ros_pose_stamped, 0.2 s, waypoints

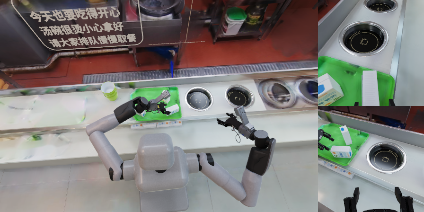R 254 -418 357, 73 34 -59, 40 -92 -3, 70. L 422 -91 217, 19 -66 -73, -96 -29 2, 61. Camera -118 5 1322, 46 -3 -89, -10 -99 -2
right_pose: {position: {x: 0.2540, y: -0.4180, z: 0.3570}, orientation: {x: -0.874, y: -0.175, z: -0.441, w: 0.105}}
right_gripper: {position: 0.0704}
left_pose: {position: {x: 0.4224, y: -0.0908, z: 0.2174}, orientation: {x: 0.751, y: -0.550, z: 0.289, w: 0.225}}
left_gripper: {position: 0.0612}

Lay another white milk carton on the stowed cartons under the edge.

left_pose: {position: {x: 0.4281, y: -0.0992, z: 0.2144}, orientation: {x: 0.750, y: -0.562, z: 0.283, w: 0.204}}
left_gripper: {position: 0.0619}
